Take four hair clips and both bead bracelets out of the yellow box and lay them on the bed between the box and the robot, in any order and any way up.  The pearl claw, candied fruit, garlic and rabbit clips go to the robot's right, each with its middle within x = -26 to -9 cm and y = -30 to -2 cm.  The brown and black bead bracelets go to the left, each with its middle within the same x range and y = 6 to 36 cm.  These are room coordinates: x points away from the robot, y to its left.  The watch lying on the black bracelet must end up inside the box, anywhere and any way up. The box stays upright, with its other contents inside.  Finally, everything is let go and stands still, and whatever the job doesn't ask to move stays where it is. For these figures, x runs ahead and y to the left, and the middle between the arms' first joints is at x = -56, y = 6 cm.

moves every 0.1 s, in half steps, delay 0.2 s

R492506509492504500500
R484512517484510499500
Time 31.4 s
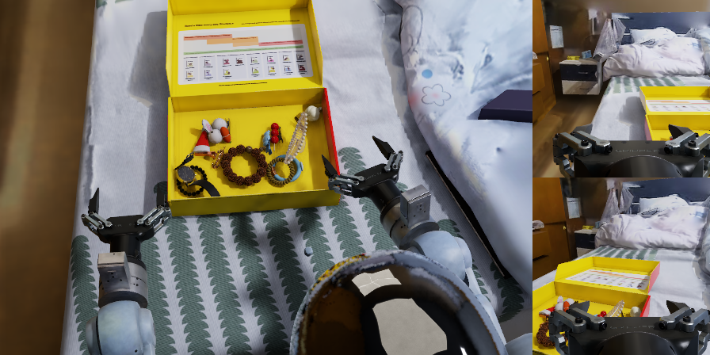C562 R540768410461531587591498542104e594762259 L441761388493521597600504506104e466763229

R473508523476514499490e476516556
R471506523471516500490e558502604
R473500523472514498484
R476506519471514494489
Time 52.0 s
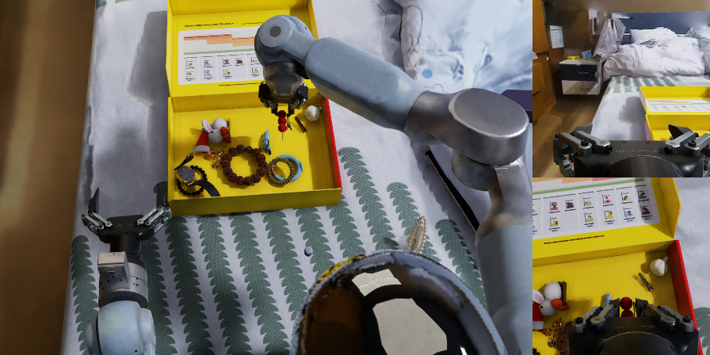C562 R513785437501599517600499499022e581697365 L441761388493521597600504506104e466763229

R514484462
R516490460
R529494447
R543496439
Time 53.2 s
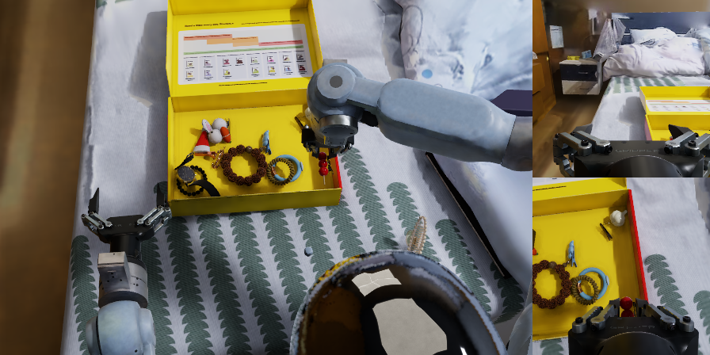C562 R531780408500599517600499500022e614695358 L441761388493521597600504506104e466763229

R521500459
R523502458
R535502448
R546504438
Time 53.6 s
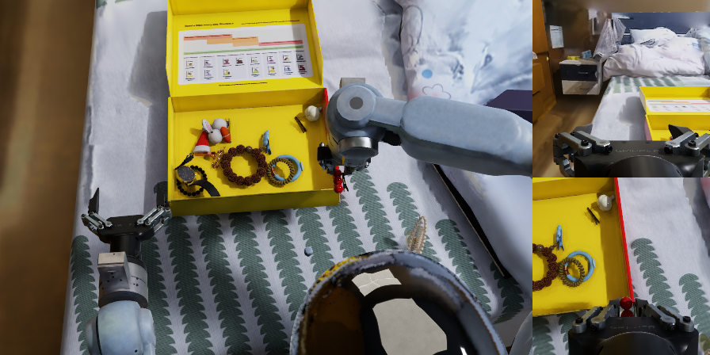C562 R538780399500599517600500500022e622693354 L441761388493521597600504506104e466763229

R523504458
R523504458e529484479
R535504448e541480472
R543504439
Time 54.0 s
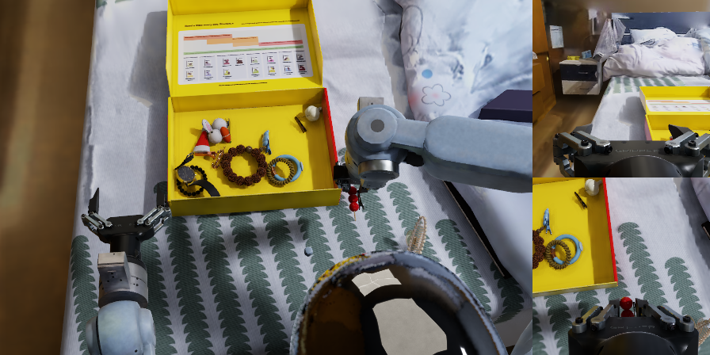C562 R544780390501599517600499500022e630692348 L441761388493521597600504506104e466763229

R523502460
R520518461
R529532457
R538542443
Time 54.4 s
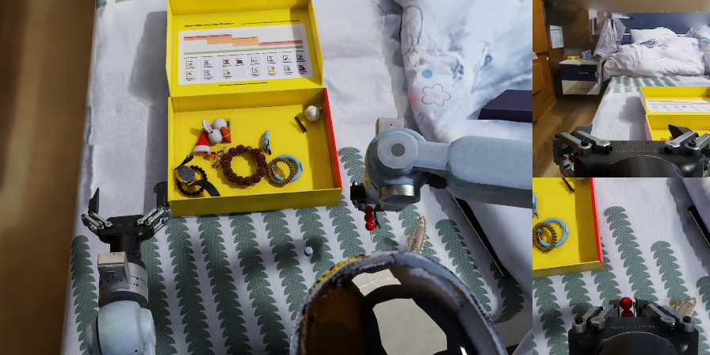C562 R551781381501599517600499501022e637690343 L441761388493521597600504506104e466763229

R523554458
R512562472
R510558482
R509548488
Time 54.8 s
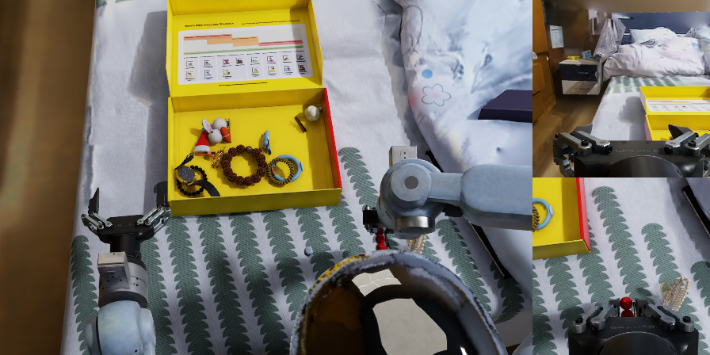C562 R556790373500598517600499501022e641691338 L441761388493521597600504506104e466763229

R506530493
R503524495
R502524500
R503526496
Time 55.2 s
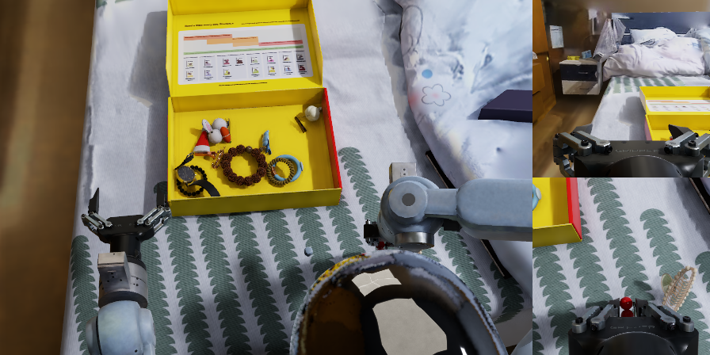C562 R558797371501599517600499501022e641694338 L441761388493521597600504506104e466763229

R502522498
R502518498e497496505
R502518498e497496505
R502516500
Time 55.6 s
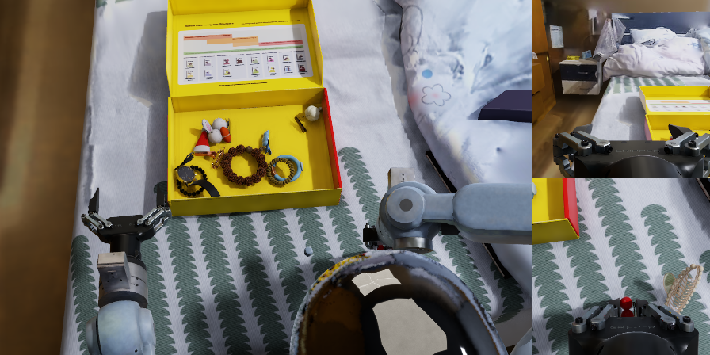C562 R558801371500599517600499501022e640695338 L441761388493521597600504506104e466763229

R500512502
R500512500
R500508500502500500521
R502506498500500500521
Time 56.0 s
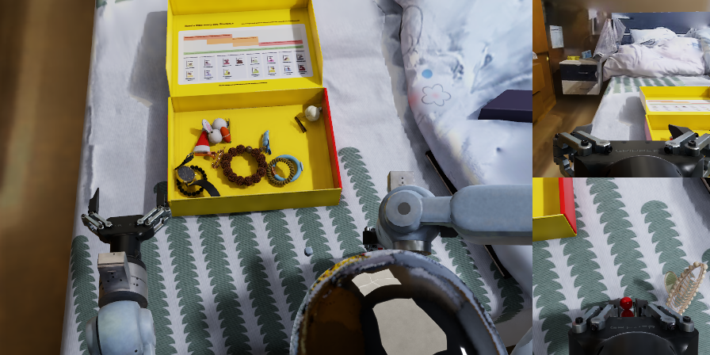C562 R558804371501599517600499501022e639695339 L441761388493521597600504506104e466763229

R501502496500500500516
R500502498500500500505
hold
hold
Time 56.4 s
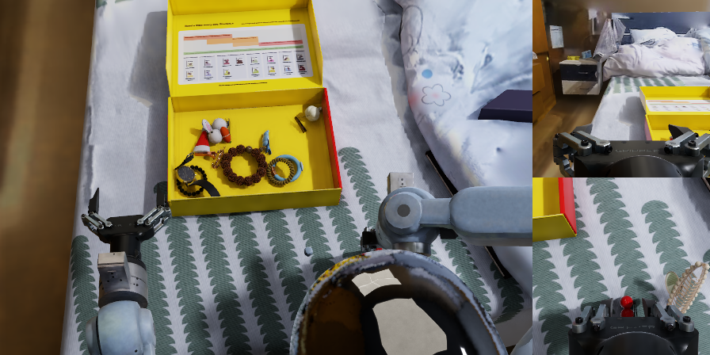C562 R558804371500598518600500501041e639695339 L441761388493521597600504506104e466763229

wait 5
R501472494
R500444490
R488410498502502502500
R483394503502506502500
R473416531504512503500
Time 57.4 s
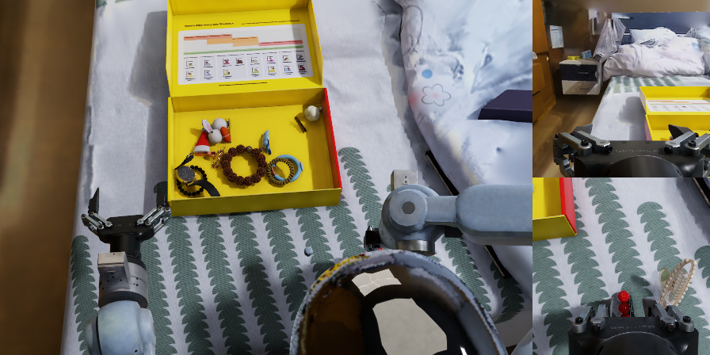C562 R559798369501599516600499500042e641693338 L441761388493521597600504506104e466763229

R466446554505516503500
R469462561506516501500
R472476568506520501500
R469490571504524501500
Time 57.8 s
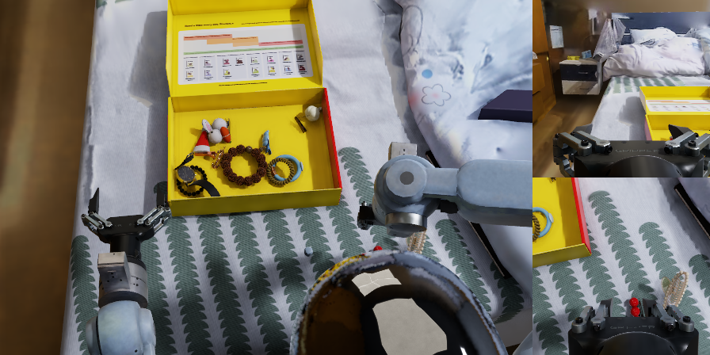C562 R554784375502598518600500491042e638690341 L441761388493521597600504506104e466763229

R471496572504524501500
R482494545504514501500
R484494546504516501500
R476496558504524501500
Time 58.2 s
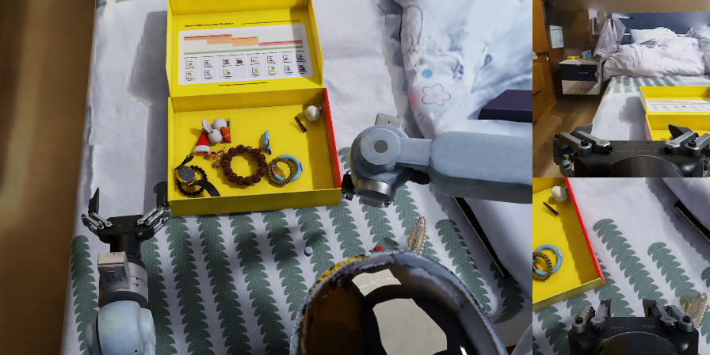C562 R548782387504598520597501477042e630691348 L441761388493521597600504506104e466763229

R472496566504524501500
R474496566504526501500
R474496568504528501500
R475496562504524501500
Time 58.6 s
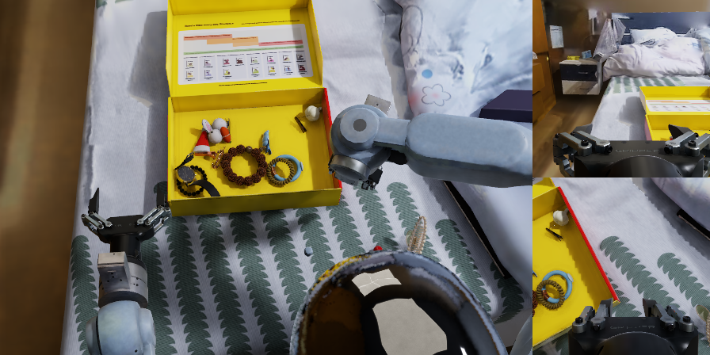C562 R543782398507597522593502462042e622692353 L441761388493521597600504506104e466763229

R477496563504526501500
R472496566504528503500
R473494562504524503500
R477494563504524501500
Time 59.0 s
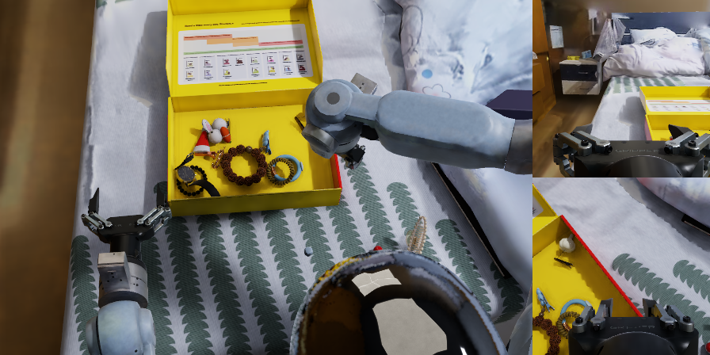C562 R538782410510597523584504446042e612694359 L441761388493521597600504506104e466763229

R474496568504526501500
R471496570504526501500
R476496568504526501500e432520512
R475498570504524501500e429522508
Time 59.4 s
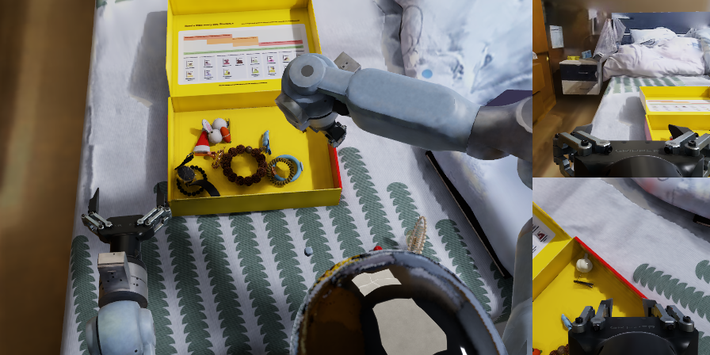C562 R532782423513596524574506433042e599696363 L441761388493521597600504506104e466763229

R474504566502522502500
R488502540502514502500
R493514542502512500500
R490524547502512500500
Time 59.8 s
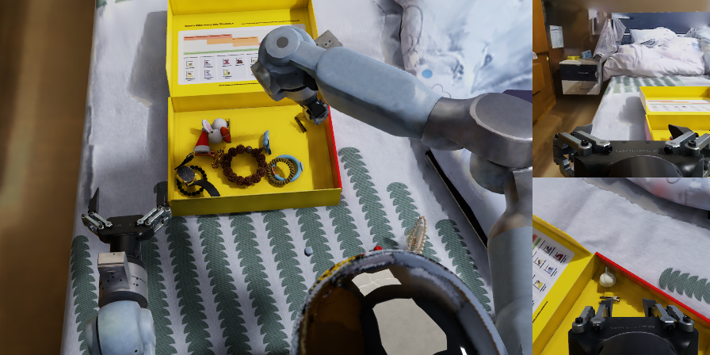C562 R527782436516596524564508423042e585699365 L441761388493521597600504506104e466763229

R487526544500510500500
R496520538500510500500e448522493
R499512522500508502500e471520494
R501520506
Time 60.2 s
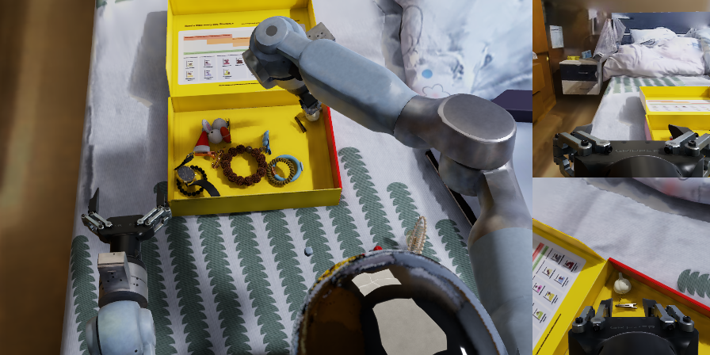C562 R524786445518595524559509420042e575701365 L441761388493521597600504506104e466763229

R505520507
R501520504
R501516504
R499514504
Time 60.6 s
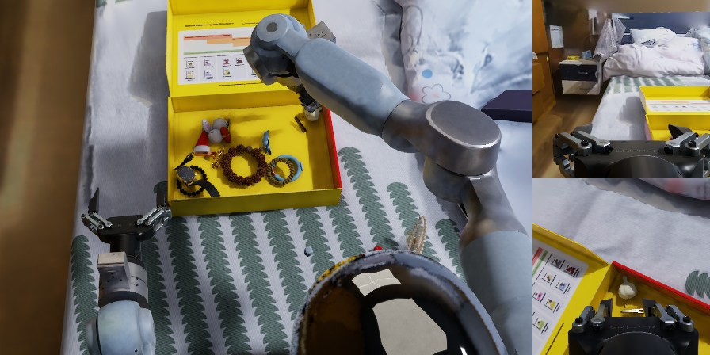C562 R525790447518596523557510418042e571704364 L441761388493521597600504506104e466763229

R499512504
R500512502
R502512502
R498508502
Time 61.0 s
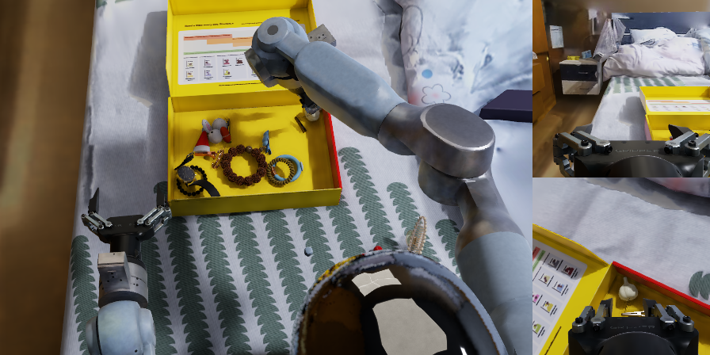C562 R526793448518596523557510418042e569705363 L441761388493521597600504506104e466763229

R496502499
R496500499
hold
R496498499
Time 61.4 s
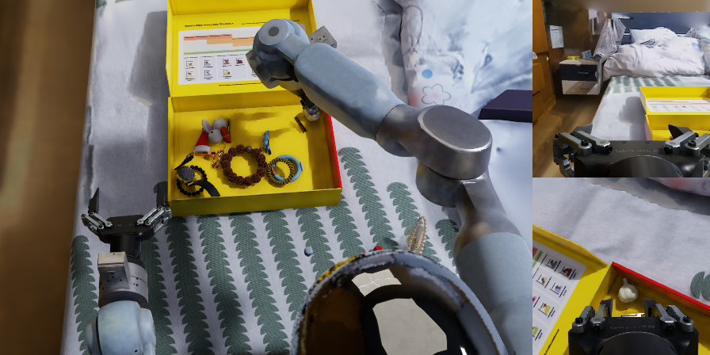C562 R526794449518596523557509418042e568706363 L441761388493521597600504506104e466763229

R496498499
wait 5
R503520505
R511542508
R519554508
R521550508
R513536507
R511528504
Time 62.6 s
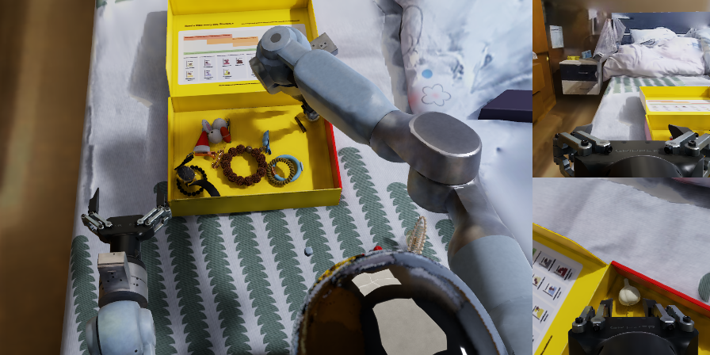C562 R527801450517596524557510419042e565708362 L441761388493521597600504506104e466763229

R509514504500500498494
R506506501500500498494
R504502501500500500488
R504502501500500500488
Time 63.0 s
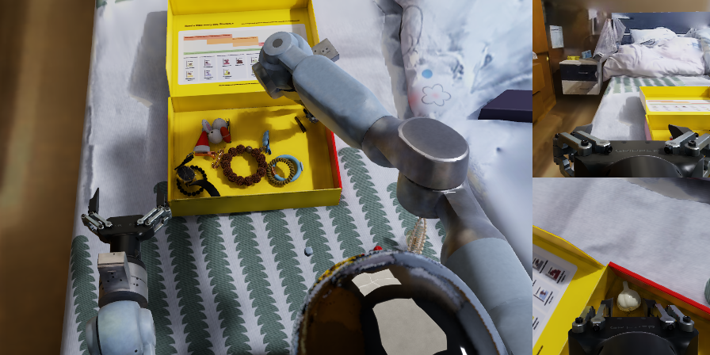C562 R528805451517596523557510418039e562710361 L441761388493521597600504506104e466763229

R504502501500500500488e501510496
R502502500500500500488
R497504495498500502494
R500502498500500500494
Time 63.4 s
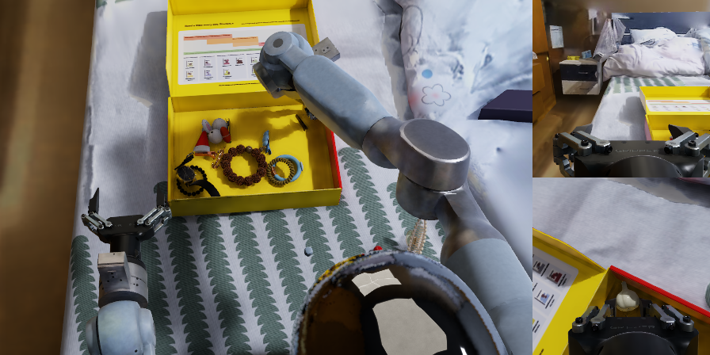C562 R529805452518595524557510418031e562710360 L441761388493521597600504506104e466763229

R499482496500500500494
R495464493500500500504
R491438494
R486422491
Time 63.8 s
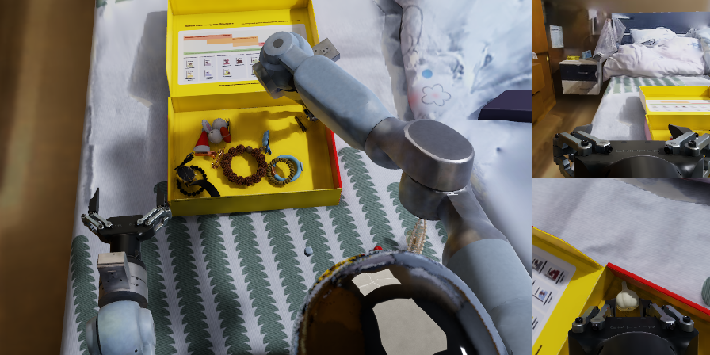C562 R529804450518596523557509418031e564710361 L441761388493521597600504506104e466763229

R487430493
R487444495
R495472497
R498488502
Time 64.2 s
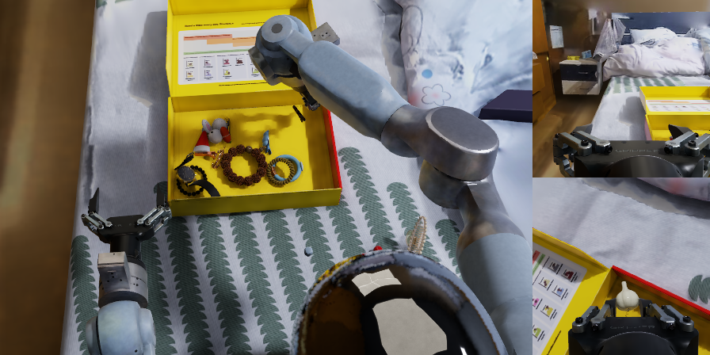C562 R527791449518596523557510418031e571706363 L441761388493521597600504506104e466763229

hold
hold
R511480478500496500500
R517460457500492500500
R518464442500484500500
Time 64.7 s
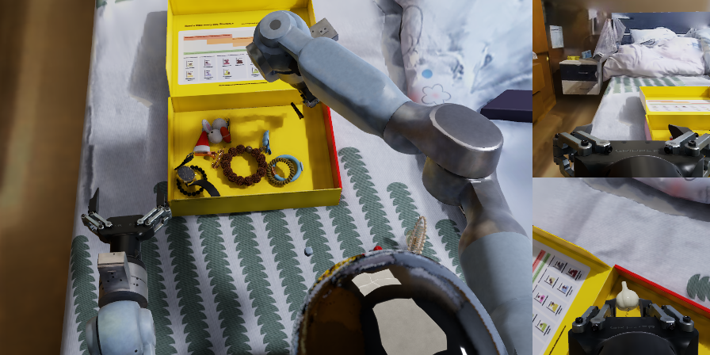C562 R526787448517596524557510419031e574705363 L441761388493521597600504506104e466763229

R511472435500480500500
R514478431500480500500
R507488455500486500500e554478497
R508494453500484500500e552476494
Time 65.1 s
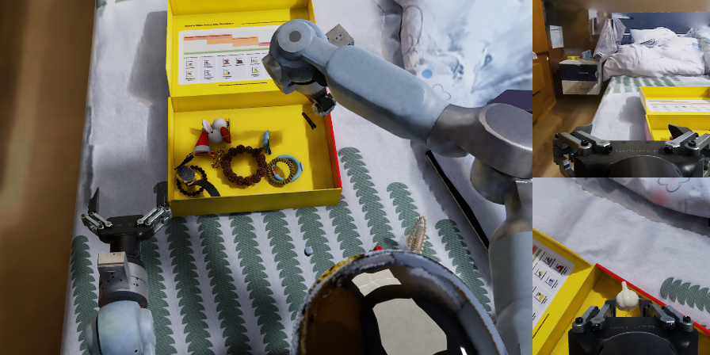C562 R531781437515596525564510424031e590703363 L441761388493521597600504506104e466763229

R520494443502480498500
R525496430502478500500
R511500449500484500500
R510502451500482500500
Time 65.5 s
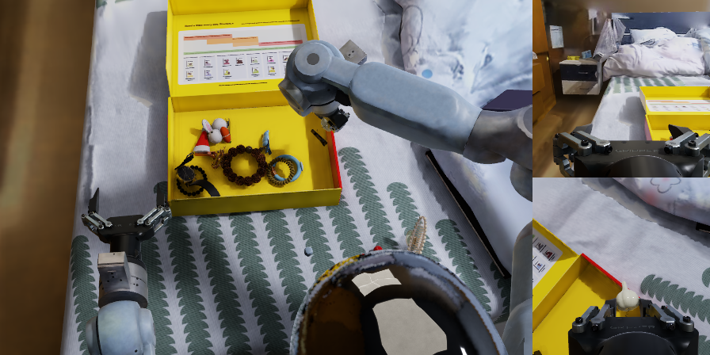C562 R535779426512596527573510432031e602700361 L441761388493521597600504506104e466763229

R517502438500478500500e553478482
R525504428500478498500e562474478
R514500452500484498500
R512500451500484500500
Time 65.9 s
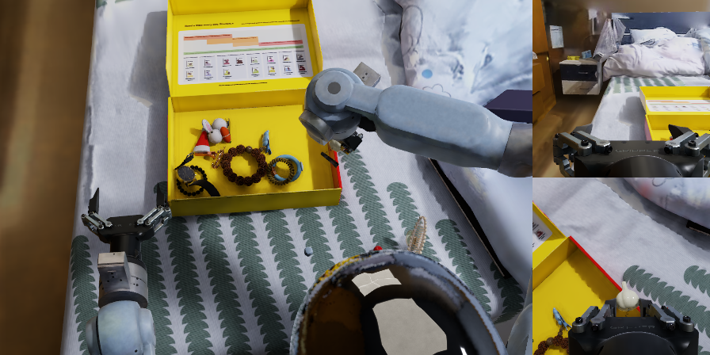C562 R539779414508596528581510442031e613699357 L441761388493521597600504506104e466763229

R518500440500480500500
R523504427500478500500
R512504449500484500500
R512518451498486500500e528484485
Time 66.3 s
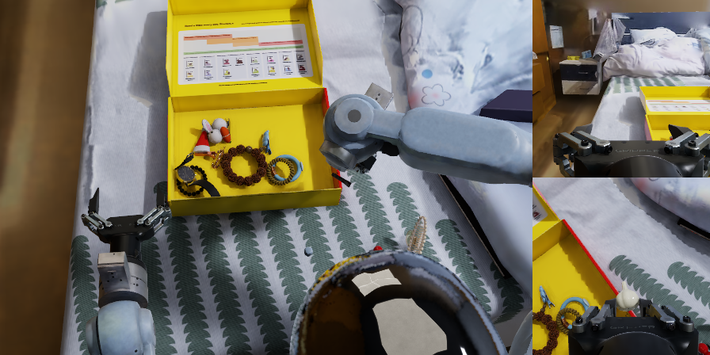C562 R542779403505596529587510453031e622696353 L441761388493521597600504506104e466763229

R515528446500484500500e533486480
R526534434500482498500
R513522456500488500500
R506540469498494500500
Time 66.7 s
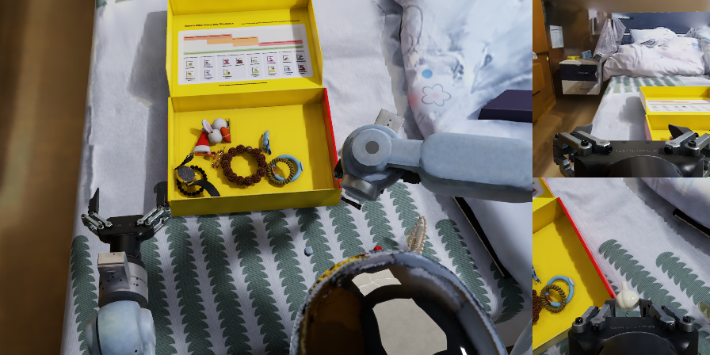C562 R546782393502595530592510462031e629694349 L441761388493521597600504506104e466763229

R504552480500494500500
R512562474496494499500
R510548482
R508530491
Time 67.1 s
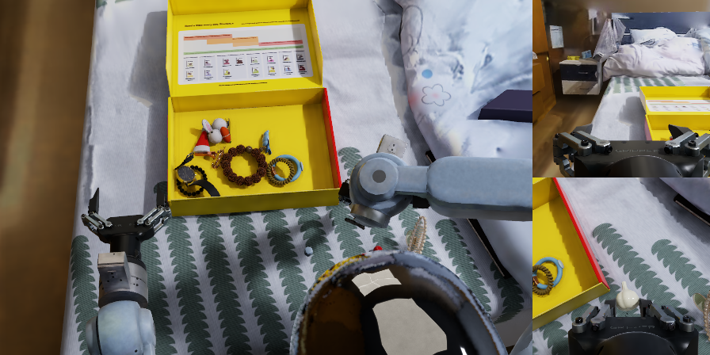C562 R547790387500595530594510468031e632696346 L441761388493521597600504506104e466763229

R505526497
R502526498e493496507
R505526497e493496507
R502518500
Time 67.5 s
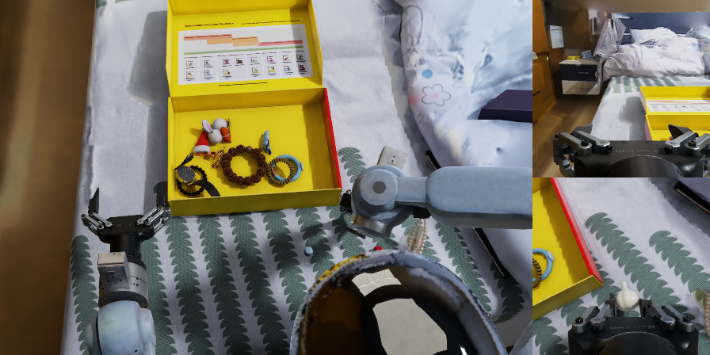C562 R548796385499596529594510469031e632698345 L441761388493521597600504506104e466763229

R502516502
R502520498
R502520498
R500514498
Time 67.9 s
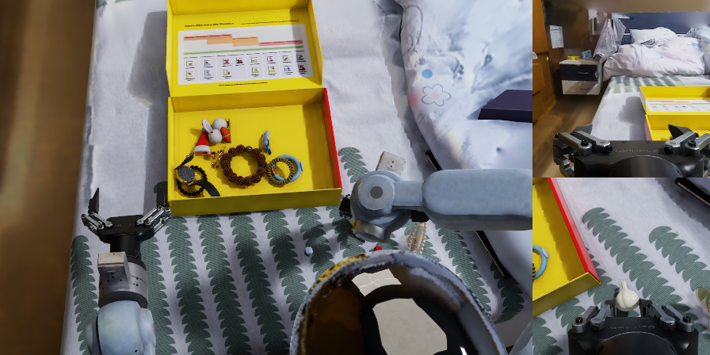C562 R548800385500596529594510469031e631698346 L441761388493521597600504506104e466763229

R502510498
R502510500
R502508500500500500515
R502504500500500500515
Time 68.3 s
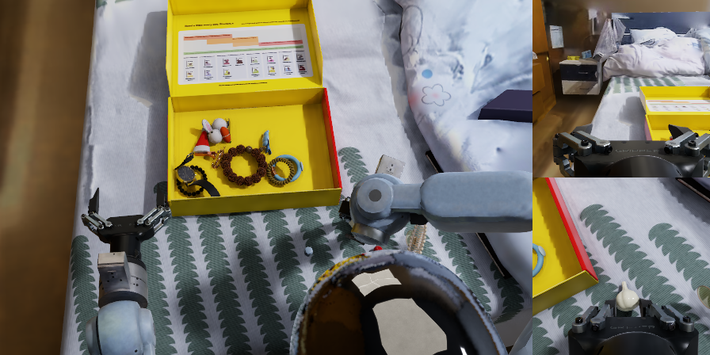C562 R548802385500596529594510469031e630699346 L441761388493521597600504506104e466763229

R502502498500500498511
hold
hold
hold
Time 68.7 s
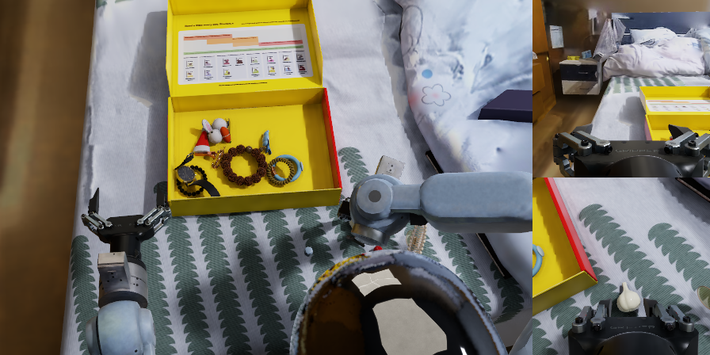C562 R548803385500596529594510468044e630699346 L441761388493521597600504506104e466763229

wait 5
R500472492
R498444481
R481412484501496504500
R466398489501494504500
R450424514501492504500
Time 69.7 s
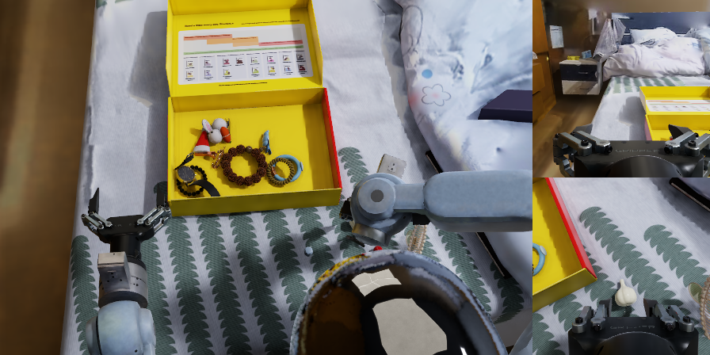C562 R548796382501596529595508469044e631697346 L441761388493521597600504506104e466763229

R438456532501490504500
R442474541500492502500
R468484528
R466492534502494502510
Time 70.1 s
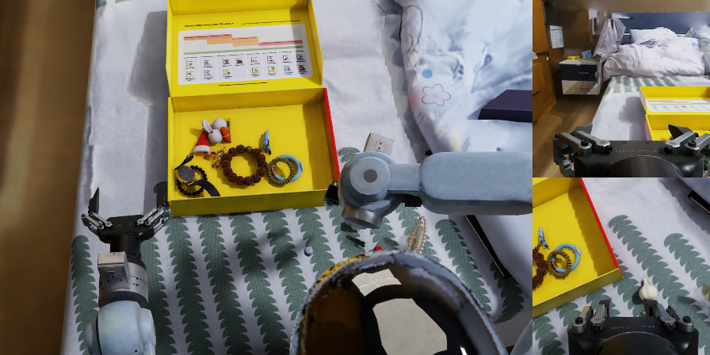C562 R538783385497596528596511475044e628693350 L441761388493521597600504506104e466763229

R455500540500490502510
R440496551499490504507
R464496537
R466496538502494502500
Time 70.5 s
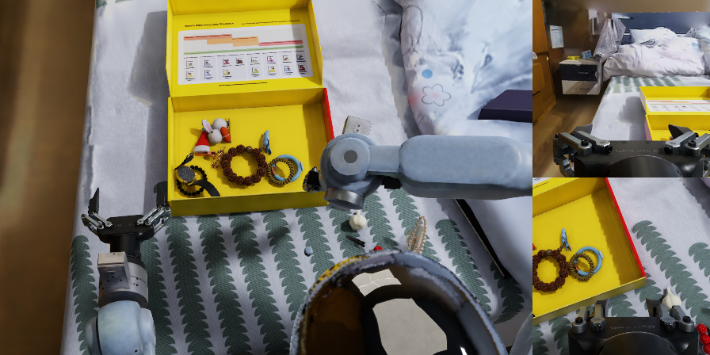C562 R530782391494596528597512481053e621693354 L441761388493521597600504506104e466763229

R453500541499490504500
R441498549499488504500
R466496538502494502500
R464496535501494504500
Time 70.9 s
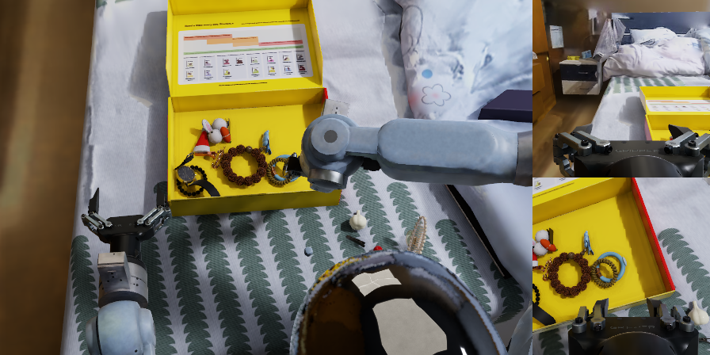C562 R520782399491596527598513487053e614694358 L441761388493521597600504506104e466763229

R452498543499490504500
R442496551499488504500e454522513
R466496538500494502500e473522505
R467502532500496502500
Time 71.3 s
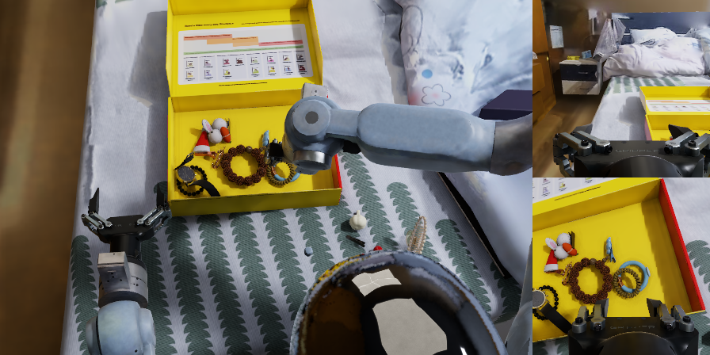C562 R511781406487596526599515495053e607695361 L441761388493521597600504506104e466763229

R455502540499492504500
R443500549499490504500
R468498538
R466498536499494504500e467522503
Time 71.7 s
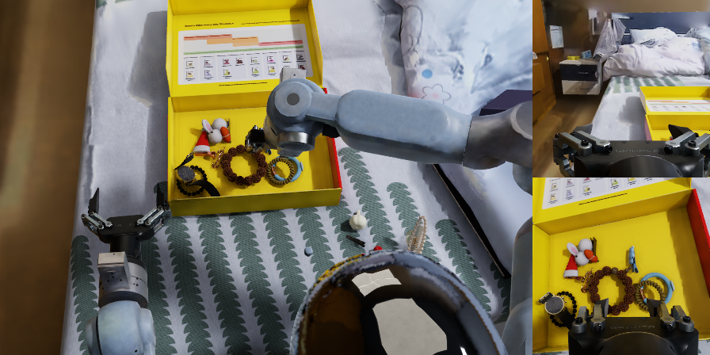C562 R502782413483595525599517501053e599698362 L441761388493521597600504506104e466763229

R454500544499492504500e454528503
R443504547499492504500
R465504532
R472514535500498502500
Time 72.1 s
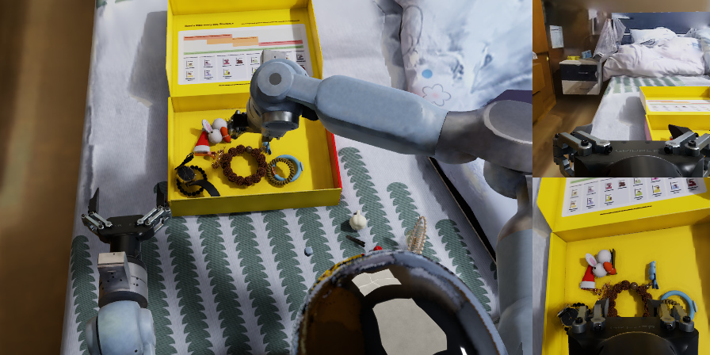C562 R493782421480595524598518508053e590700364 L441761388493521597600504506104e466763229

R465522540
R464526535500498502500
R477524530498498500500
R492516519
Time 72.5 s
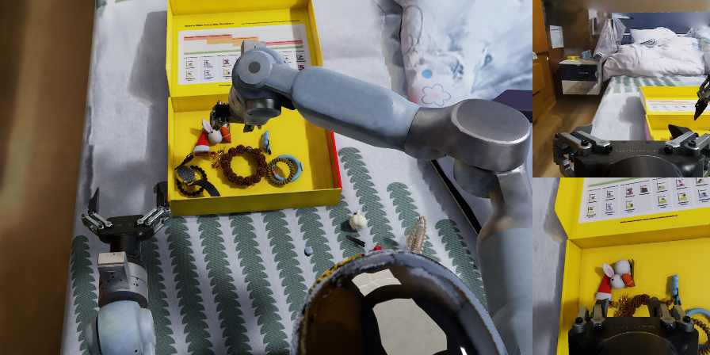C562 R484784428478595523597520511053e580701365 L441761388493521597600504506104e466763229

R495518513
R496522511
R495524505
R497520504
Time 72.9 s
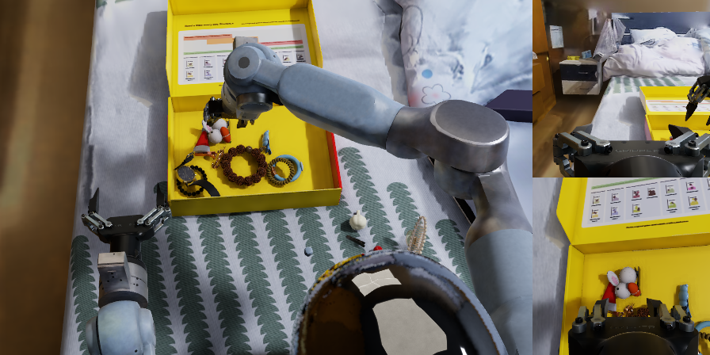C562 R482788432478595523597520511053e574702364 L441761388493521597600504506104e466763229

R499518506
R499518506
R497518504
R497516504e494494501
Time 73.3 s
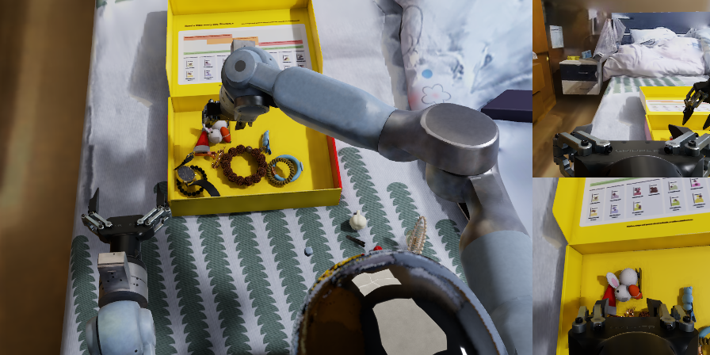C562 R481791433478595522597520511053e571703364 L441761388493521597600504506104e466763229

R498512502e495490503
R501502504
hold
hold
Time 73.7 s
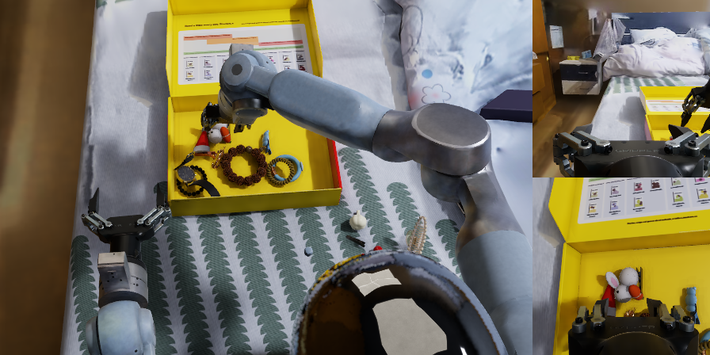C562 R480794433478595522597519512053e569703364 L441761388493521597600504506104e466763229

hold
R497520505
R494540511
R494552509
R496550509
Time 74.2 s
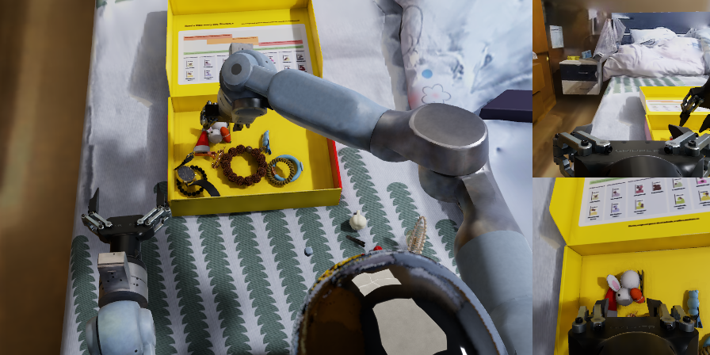C562 R479795434478595523597520512053e567703364 L441761388493521597600504506104e466763229

R500536510
R503528507
R503514505500500500494
R502508498500500500494
